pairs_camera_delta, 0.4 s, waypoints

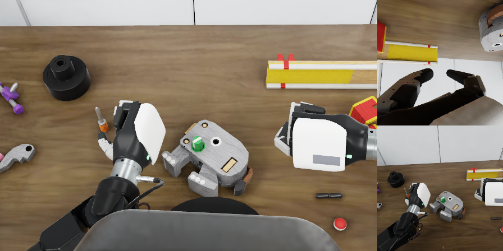R 189 -3 863, -17 -37 91, -97 23 -9, 23, tips -5 121 182, -5 162 177, -14 122 115, -33 124 111, -52 127 109. L -141 3 961, -63 -22 75, 66 -65 36, 41, tips 9 111 182, 8 171 178, 17 123 114, 36 124 110, 55 127 108. Camera 864, -6 -52 -85

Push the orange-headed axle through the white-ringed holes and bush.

R: position x=+0 y=+0 z=+0 grip=+6 thumb thumb_x=+0 thumb_y=+0 thumb_z=+0 | L: position x=-26 y=-6 z=+46 rotation rx=-0.2 ry=-3.0 rz=-6.5 grip=-1 ring ring_x=+0 ring_y=+0 ring_z=+0
